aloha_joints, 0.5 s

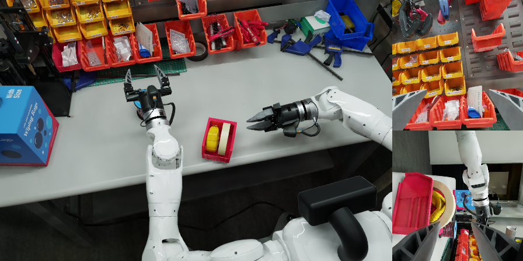R joints -30 -35 18 -83 -35 -58 -13, 460 -13 132, 6 99 -15, 0 15 99, 41. L joints 67 -56 -75 -93 -27 5 15, 686 297 241, 97 1 22, 4 -99 -15, 81. Camera -74 314 1072, 50 -13 -85, -26 -96 -1
[1.161, -0.975, -1.301, -1.628, -0.473, 0.085, 0.259, 1.00, -0.532, -0.619, 0.313, -1.448, -0.618, -1.006, -0.227, 0.50]

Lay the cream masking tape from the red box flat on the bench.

[1.161, -0.975, -1.301, -1.628, -0.473, 0.085, 0.259, 1.00, -0.486, -0.714, 0.210, -1.459, -0.593, -0.887, -0.213, 0.50]
